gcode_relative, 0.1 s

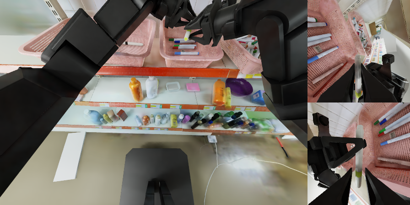R 601 -96 167, 58 65 -49, -4 -59 -81, 31. L 660 -116 177, 8 -91 -42, -35 -42 84, 14. Base. Camera 218 26 338, 50 0 -87, 1 -100 0

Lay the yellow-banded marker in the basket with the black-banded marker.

T1 G91 G1 X-2.5 Y-0.9 Z-1.0 A-0.1 B0.8 C0.0 S31.7
T2 G91 G1 X0.0 Y0.0 Z0.0 A0.0 B0.0 C0.0 S0.0
